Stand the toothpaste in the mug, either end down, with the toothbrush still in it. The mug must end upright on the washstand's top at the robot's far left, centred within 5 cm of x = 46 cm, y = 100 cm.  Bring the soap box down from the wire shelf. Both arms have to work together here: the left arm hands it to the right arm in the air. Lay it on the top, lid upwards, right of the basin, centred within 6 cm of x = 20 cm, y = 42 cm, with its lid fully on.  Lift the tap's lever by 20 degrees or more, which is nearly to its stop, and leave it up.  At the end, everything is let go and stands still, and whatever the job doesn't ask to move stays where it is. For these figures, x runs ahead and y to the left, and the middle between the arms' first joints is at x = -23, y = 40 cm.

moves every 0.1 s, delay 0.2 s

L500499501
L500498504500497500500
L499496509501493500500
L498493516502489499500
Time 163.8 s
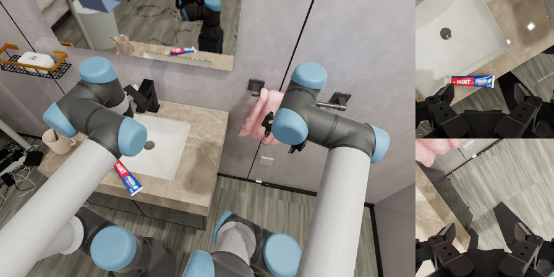C556 R558668355502600500572498431085 L435668361502600503572500430085

L496490524502484499500
L494487532503479498500
L492485539504474498500
L490483546504469497500
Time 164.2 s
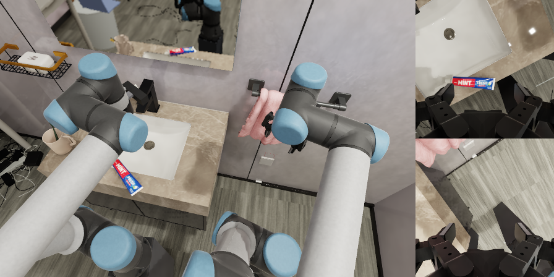C556 R558668355502600500572498431085 L434666366503600505579501439085

L487481553505464497500
L483480560506460496500
L478479566506456496500
L473479571507453495500
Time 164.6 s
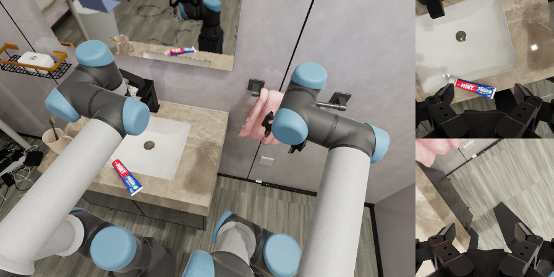C556 R558668355502600500572498431085 L433662376504600509592500460085

L467479576507450494500
L461480580508448493500
L455481583508446492500
L448483586509444491500
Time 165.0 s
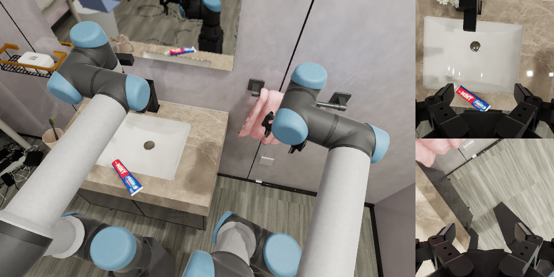C556 R558668355502600500572498431085 L427656394503599516600497498085

L441486587509442491500
L433488587510441490500
L425491587510440489500
L418494585511439488500
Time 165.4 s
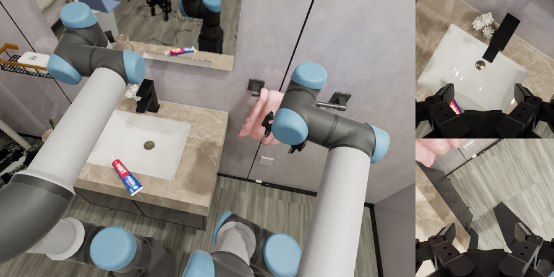C556 R558668355502600500572498431085 L413652417500597526587487548085

L411497582512439487500
L405501578513439487500
L400504573513440486500
L395507568514441486500
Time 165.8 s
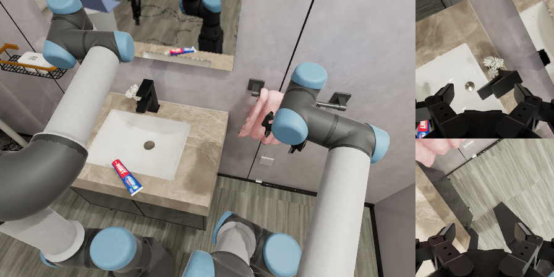C556 R558668355502600500572498431085 L397650435496594533556475579085

L392510562514442485500
L389513555515444485500
L388515548515446486500
L388517541515448486500
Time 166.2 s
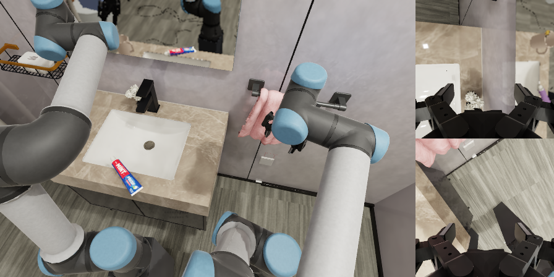C556 R558668355502600500572498431085 L369652454489591541503459591085

L389519534515450486500
L391520528515452487500
L395521522515455487500
L400522516514458488500
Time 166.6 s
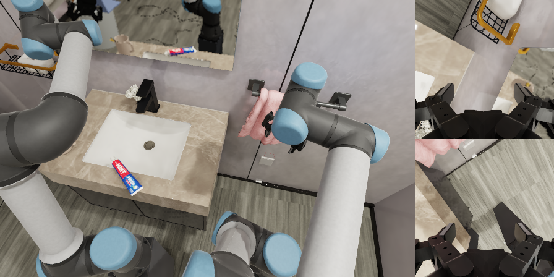C556 R558668355502600500572498431085 L343655464481587545462451578085

L407522511514462489500
L415521507513466490500
L423520504512470491500
L433518501510474492500
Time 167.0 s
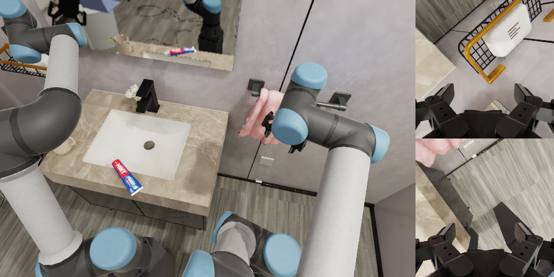C556 R558668355502600500572498431085 L324659468474584548437448558085

L443516500509478493500
L455513499507483495500
L467511498505488496500
L479508498503492498500
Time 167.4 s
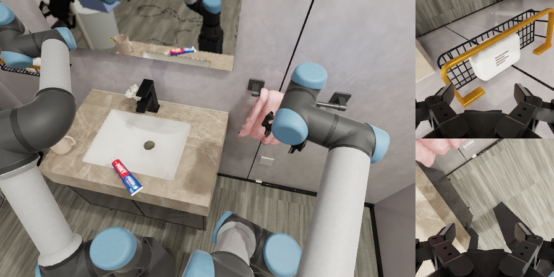C556 R558668355502600500572498431085 L309663469470582549423449539085

L487506499501495498500
L493504499
L495504499
L497504499
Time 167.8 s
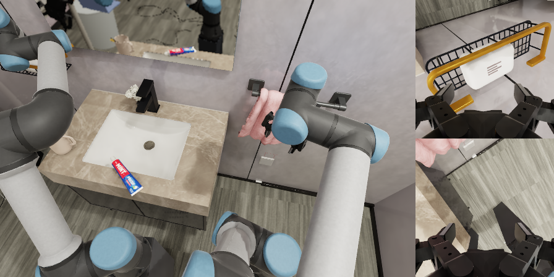C556 R558668355502600500572498431085 L304664469468581549420449532085

L498504499
L498504499
L499503499
hold
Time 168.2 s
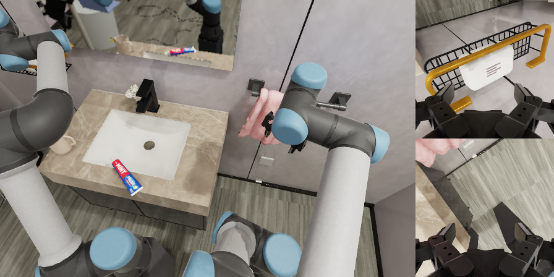C556 R558668355502600500572498431085 L303665469468581549420450532085

hold
hold
hold
L501502504500500500460
L502505507499500500460
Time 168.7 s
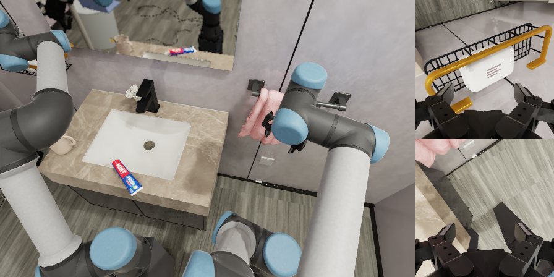C556 R558668355502600500572498431085 L303665468468582548420450532085

L502507511499500499460
L503508514498500499490
L504509516498501498460
L505510517498501498460
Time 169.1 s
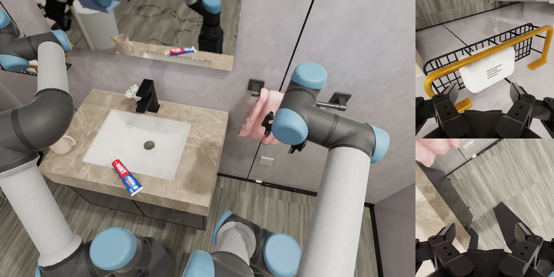C556 R558668355502600500572498431085 L303667470469582547419451532052

L505510518498501498460
L506510518497501498460
L506510518497500498463
L506510518497500498477
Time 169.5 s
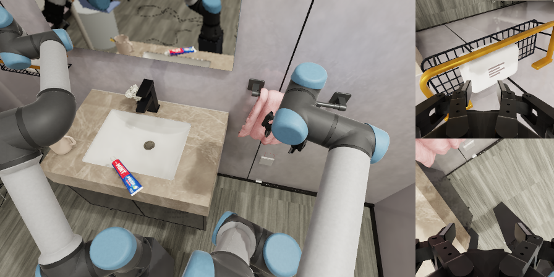C556 R558668355502600500572498431085 L303669473470584546419452533023

L506510518498500499491
L506510518498500499495
L505510516
L505511515498501499500
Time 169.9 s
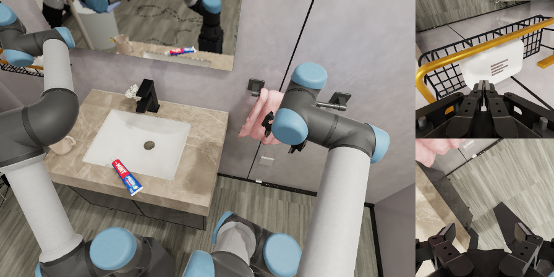C556 R558668355502600500572498431085 L304672477471585544418454534001

L505513511
L504515508
L504516506
L504517504
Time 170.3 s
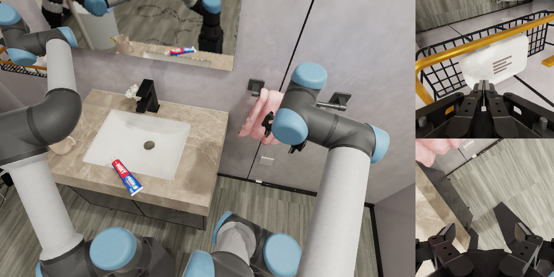C556 R558668355502600500572498431085 L304675479472586543418455535001

L504516504
L504515503
L499512504
L495510505
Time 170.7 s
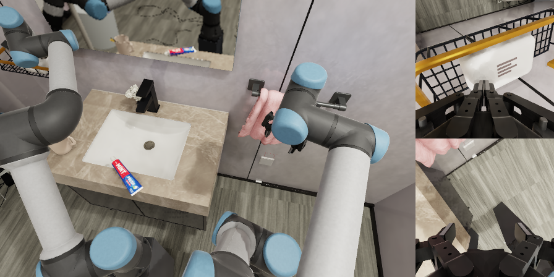C556 R558668355502600500572498431085 L304678480472586543418455535001

L491510506
L488510506
L489510505
L489510504
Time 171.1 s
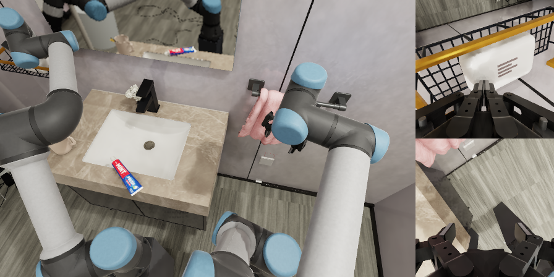C556 R558668355502600500572498431085 L303678481471585544418455535001

L488510503
L489510503
L491512502
L494514501
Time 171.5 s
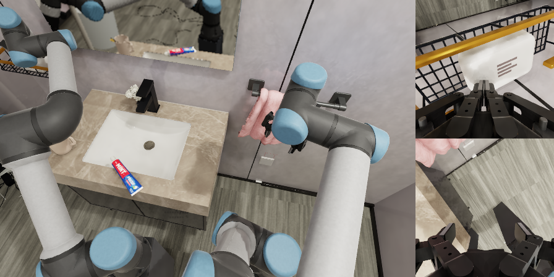C556 R558668355502600500572498431085 L300678483471585544418455535001

L499514499498500498499
L502514498497500498499
L505514498497500498499
L506514497497500498499
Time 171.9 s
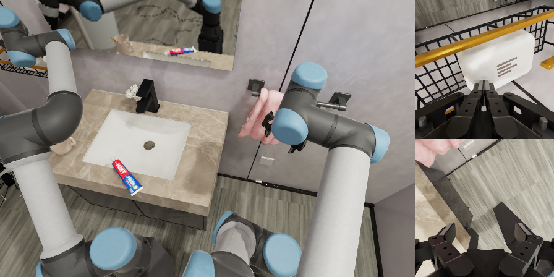C556 R558668355502600500572498431085 L299678483472585544418455535001

L506514498497500498499
L507514498496500498499
L508514498496500498499
L509513498495500497499
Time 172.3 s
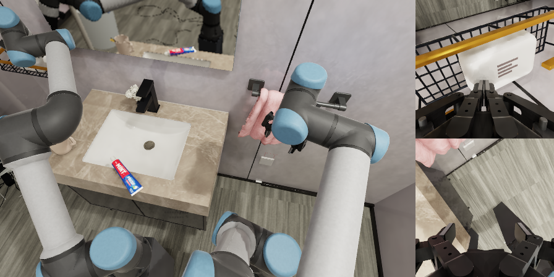C556 R558668355502600500572498431085 L299678483472585544418455535001

L509513498496500497499
L509513498496501498499
L509513499497501498499
L509513499497501498499
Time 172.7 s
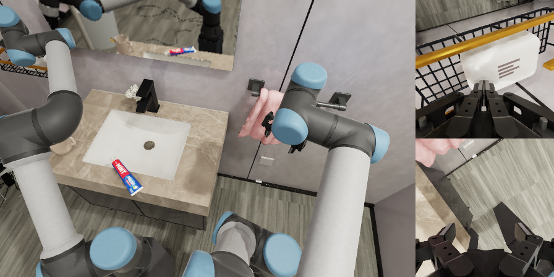C556 R558668355502600500572498431085 L300678482472586542417456535002

L510513499497501498499
L510513499497501499499
L510513499497500499499
L509513499497500499499
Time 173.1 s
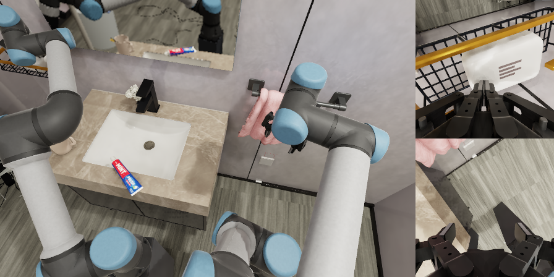C556 R558668355502600500572498431085 L301678482473587542417457536002

L509513499497500498499
L509512500497501498499
L509512499497501498499
L509512499497501498499
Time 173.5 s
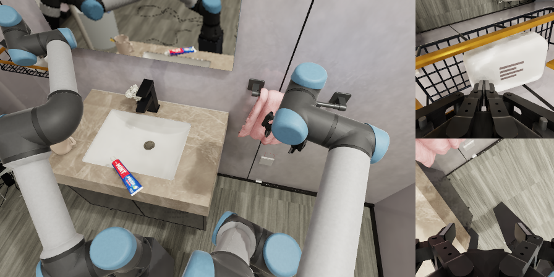C556 R558668355502600500572498431085 L302678482473587541417457536002

L509512499497501498499
L508512499497501498499
L507512500497500498499
L506512500497500498499
